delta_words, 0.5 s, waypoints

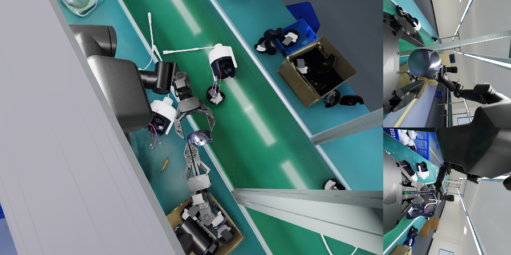R -7 824 133, -26 1 97, 95 -18 26, 3. L 28 831 163, 26 -1 -97, -95 17 -25, 103. Camera 1206, 0 97 24, 100 0 0

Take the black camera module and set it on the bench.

R right 0 tipaway 0 close 3 L right 4 up 1 near 10 tipaway 0
